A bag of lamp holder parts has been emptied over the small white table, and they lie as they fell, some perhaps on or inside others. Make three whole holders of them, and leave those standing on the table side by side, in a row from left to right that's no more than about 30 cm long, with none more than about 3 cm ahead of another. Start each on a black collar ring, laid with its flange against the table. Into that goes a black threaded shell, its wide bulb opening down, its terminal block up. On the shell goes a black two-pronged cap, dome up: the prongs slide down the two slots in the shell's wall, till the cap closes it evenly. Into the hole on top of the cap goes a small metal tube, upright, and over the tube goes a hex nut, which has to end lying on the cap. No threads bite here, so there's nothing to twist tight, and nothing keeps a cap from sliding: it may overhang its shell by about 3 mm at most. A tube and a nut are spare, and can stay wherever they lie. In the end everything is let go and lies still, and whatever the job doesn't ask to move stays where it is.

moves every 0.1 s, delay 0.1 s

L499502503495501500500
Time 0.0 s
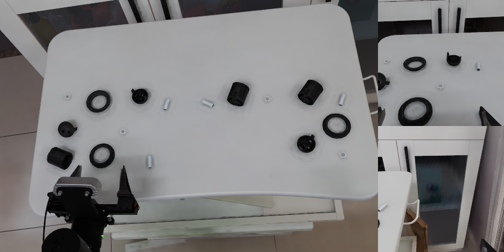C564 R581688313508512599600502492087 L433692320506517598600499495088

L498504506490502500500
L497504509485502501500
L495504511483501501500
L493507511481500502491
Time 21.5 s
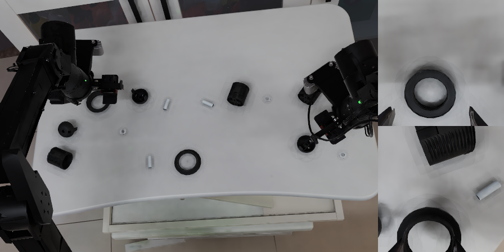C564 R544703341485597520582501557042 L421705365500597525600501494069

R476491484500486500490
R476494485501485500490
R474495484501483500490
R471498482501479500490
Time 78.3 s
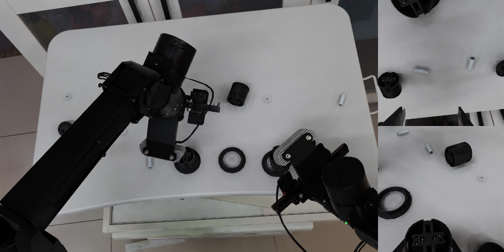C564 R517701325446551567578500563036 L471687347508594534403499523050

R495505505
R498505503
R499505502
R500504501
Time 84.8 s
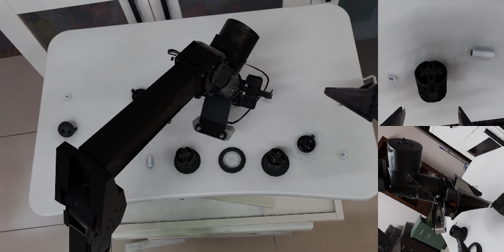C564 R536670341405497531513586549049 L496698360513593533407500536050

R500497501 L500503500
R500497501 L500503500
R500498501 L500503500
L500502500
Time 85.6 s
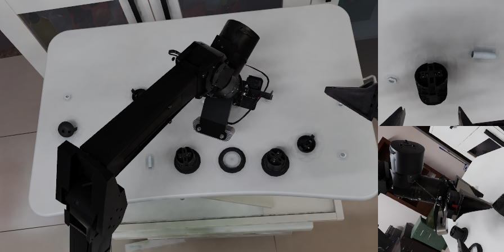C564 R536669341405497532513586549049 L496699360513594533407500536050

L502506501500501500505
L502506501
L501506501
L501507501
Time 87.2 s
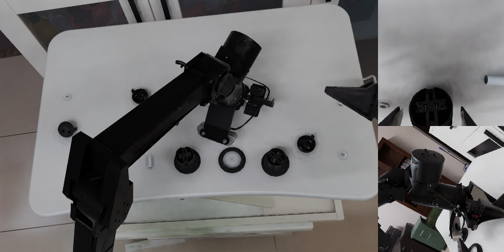C564 R536669341405496532513586549049 L498709361514594532408500538054

L500502500
L499501500
L499500500500500500489
L500500500500500500489
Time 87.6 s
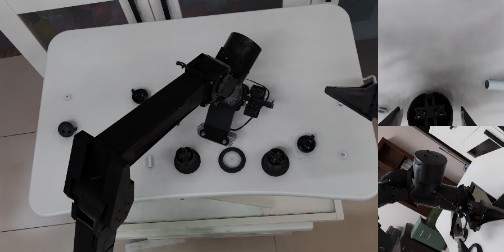C564 R536669341405496532513586549049 L498710361514594532408500539050

L500500500500500500460
L500499501500500500460
L500500501500500500465
L500500500500500500465
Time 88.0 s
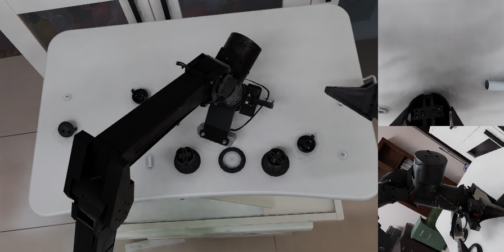C564 R536669341405496532513586549049 L498710361514594532408500539036

L500500500500500500465
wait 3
L499496500500497499490
L499491500500494499490
L499488498501486497490
L499486498503480495490
L499486495503478493490
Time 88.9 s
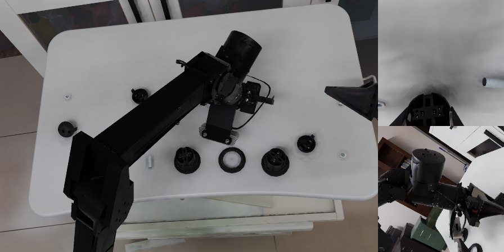C564 R536669341405496532513586549049 L497708361511593534404502527036

L500487494504478492490
L499488494504478492490
L499489493504478492490
L500490492504478491490
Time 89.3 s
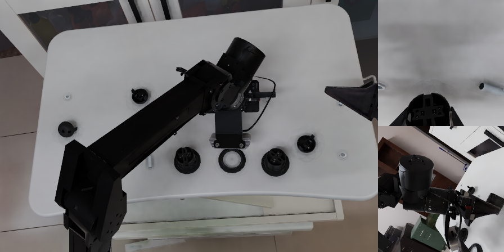C564 R536669341405496532513586549049 L497705358510592539400509504036

L499491491504478490490
L499491491504478490490
L499491492505478490490
L500492492505479490490
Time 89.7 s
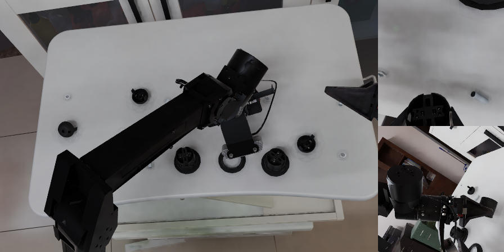C564 R536669341405496532513586549049 L496703354508589544404519479036

L500492491505479489490
L499492491505479489490
L499492491505479488490
L499493491505479488490
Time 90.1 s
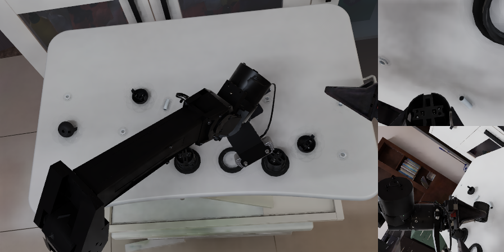C564 R536669341405496532513586549049 L496702350506586550414530458036

L499494491506479487490
L499493491506480487490
L500493491506480487490
L500493492506480486490
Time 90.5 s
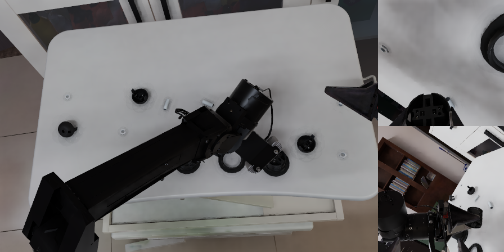C564 R536669341405496532513586549049 L495701345505583556434545440036

L499494491505481486490
L499494491505481486490
L499493491506481485490
L499494491506481485490
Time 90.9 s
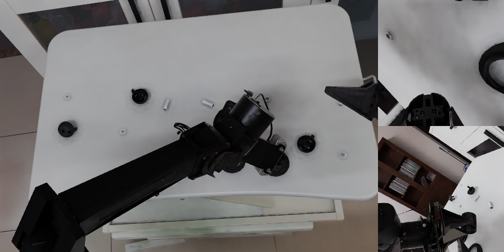C564 R536669341405496532513586549049 L495700342505580560453555431036

L499494492506481484490
L499494492506482484490
L499494491506482484490
L500494491506482483490
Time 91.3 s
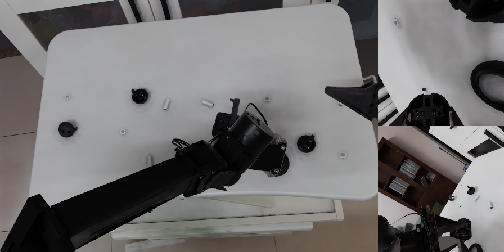C564 R536669341405496532513586549049 L494700337505576565482565426036

L499495491506482483490
L499495492506482483490
L499494492506483482490
L499494491506483482490
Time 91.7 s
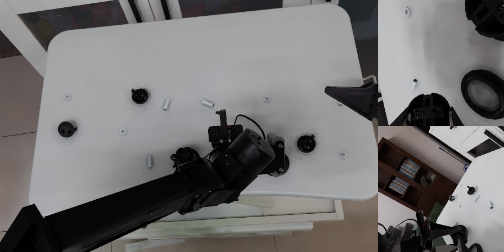C564 R536669341405496532513586549049 L494699333505572569506569428036

L499494491506484482490
L499495491506484481490
L499495492505484481490
L499494492505484481490
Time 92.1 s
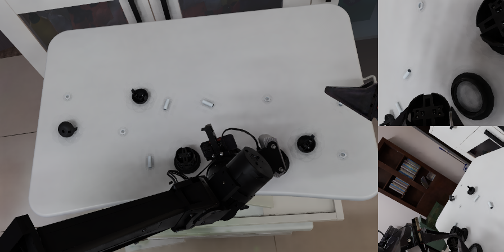C564 R536669341405496532513586549049 L493699329507568573532568434036

L498495492505484481490
L498495491505485480490
L498495491505485480490
L499495491505485480490
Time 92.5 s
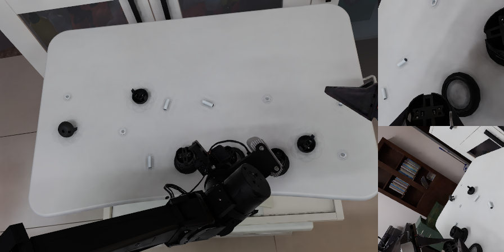C564 R536669341405496532513586549049 L493699324509563577559559445036

L499496492505486480490
L498496492505486479490
L498495492505486479490
L498495491505486479490
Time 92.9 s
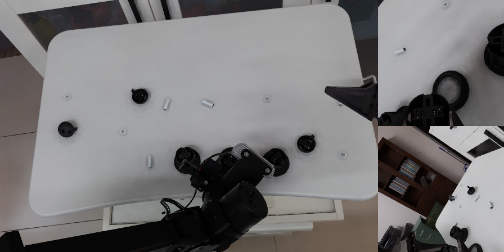C564 R536669341405496532513586549049 L492699320511559580579544457036

L498495491504487479490
L498496492504488479490
L498496494504489481490
L498496495503491485490
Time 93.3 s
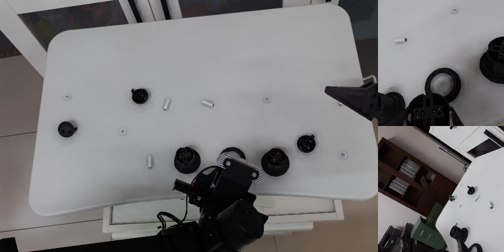C564 R536669341405496532513586549049 L492699317513555582590528467036

L498497496503493487490
L498498496503494489490
L498499495502494489490
L499498497502495492490
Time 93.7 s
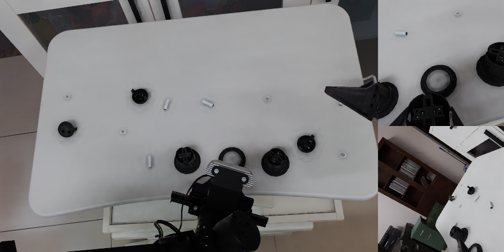C564 R536669341405496532513586549049 L492699314516552584596513474036

L498497499502496495490
L498497501502497497490
L498497501502498498490
L498497502502498499490
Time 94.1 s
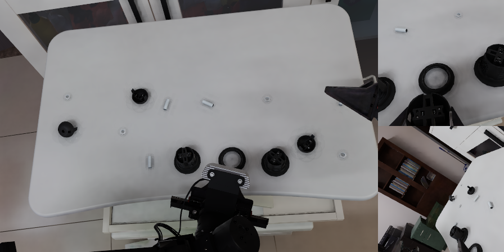C564 R536669341405496532513586549049 L492699314516552584596510476036

L498497502502498499490
L499498501
hold
hold
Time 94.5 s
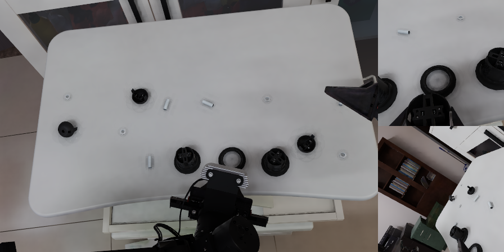C564 R536669341405496532513586549049 L491699314515550585597509477036

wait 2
L501500502
L503499505
L503499508
L504498509
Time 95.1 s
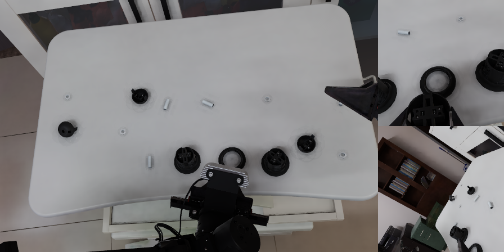C564 R536669341405496532513586549049 L492698315514550586597509479036

L505499509
L506500509
L505500510
L505500510
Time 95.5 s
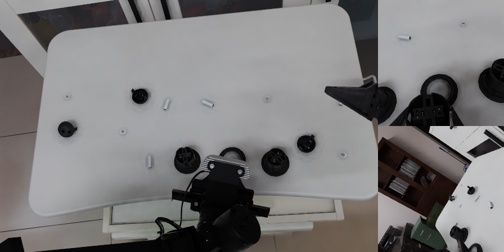C564 R536669341405496532513586549049 L492698319514550586597509479036

L506500510
L506500509
L506500509
L506500509
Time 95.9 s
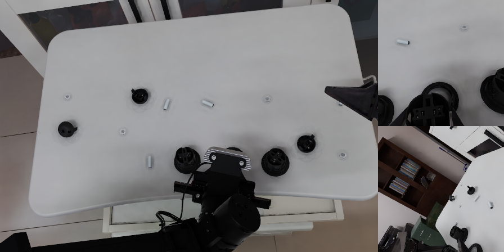C564 R536669341405496532513586549049 L493699322514550586597509479036

L506501510
L505501510500502499490
L506501510
L506500510
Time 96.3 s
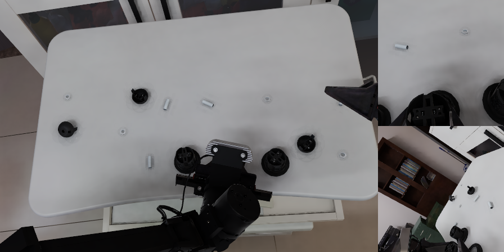C564 R536669341405496532513586549049 L494699325514550586597509479036

L506501509
L506502509
L505505507
L505506506
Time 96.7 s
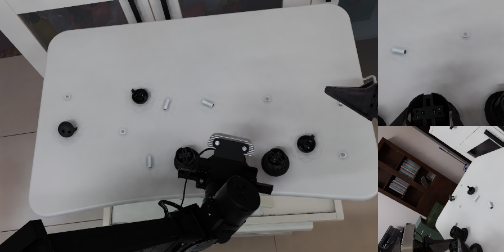C564 R536669341405496532513586549049 L494700329514550586597509479036

L504506504
L503506501
L502505500
L502505500
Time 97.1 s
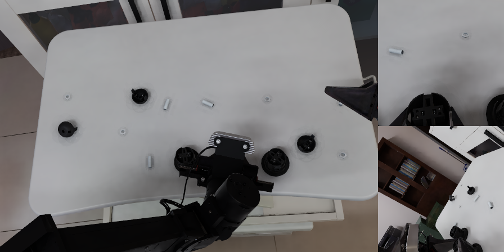C564 R536669341405496532513586549049 L495702330514549586597509479036

L503504500
L503504500
L503503500
L503504500
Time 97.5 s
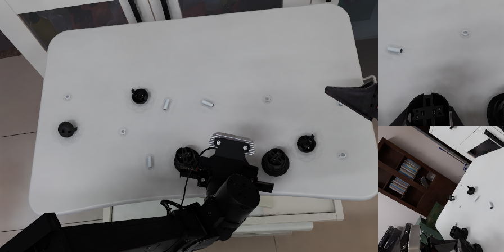C564 R536669341405496532513586549049 L495703330514549586597509479036

L503503501
L503503501
L503503501
L503502501
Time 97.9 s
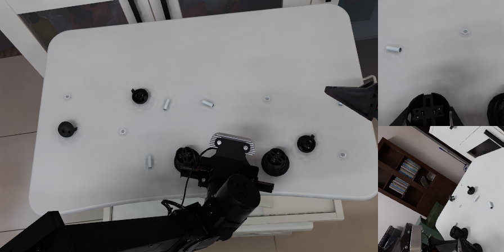C564 R536669341405496532513586549049 L495704330514550586597509479036

L504500502501501498490
L504499502502501497490
L504498501505501495490
L503498501507501494490
